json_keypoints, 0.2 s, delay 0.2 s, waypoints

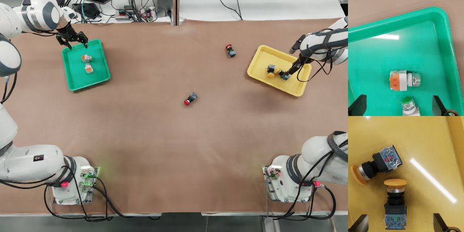R 551 -650 66, 6 7 -100, 74 -67 0, 84. L 685 587 108, 0 0 -100, 10 -99 0, 85. Camera -50 21 934, 34 1 -94, 0 -100 -1
{"right": {"points": [543.4, -658.6, 185.3, 512.0, -615.0, 66.1, 589.1, -684.5, 65.6]}, "left": {"points": [685.2, 587.1, 228.2, 690.5, 535.0, 108.2, 680.1, 639.1, 108.1]}}

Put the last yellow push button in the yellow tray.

{"right": {"points": [532.9, -658.3, 234.2, 501.3, -615.3, 114.7, 578.8, -685.5, 114.7]}, "left": {"points": [685.9, 586.9, 228.2, 690.9, 535.2, 108.0, 680.2, 639.3, 108.3]}}
